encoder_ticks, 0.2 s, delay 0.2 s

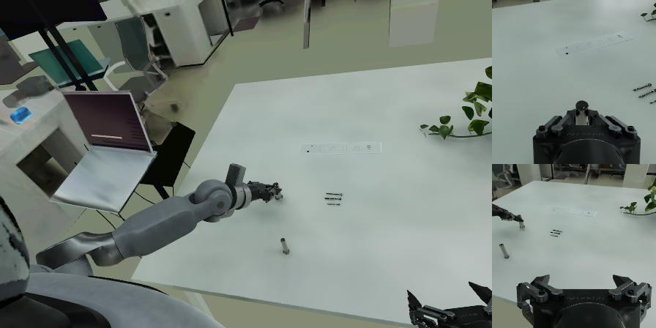R joints -121 72 71 136 21 -32 -38, 304 -328 193, 79 25 -56, 29 -96 -1, 102. L joints 32 -56 28 -83 -61 30 -19, 647 64 51, 70 -33 -64, -42 -91 1, 19. Camera 0 -205 801, 67 36 -65, 26 -93 -25
676,2870,2856,3591,2283,1686,1614,102,2415,1410,2365,1109,1356,2388,1828,19

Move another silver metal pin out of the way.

676,2870,2856,3591,2283,1686,1614,102,2404,1411,2391,1125,1346,2366,1828,46
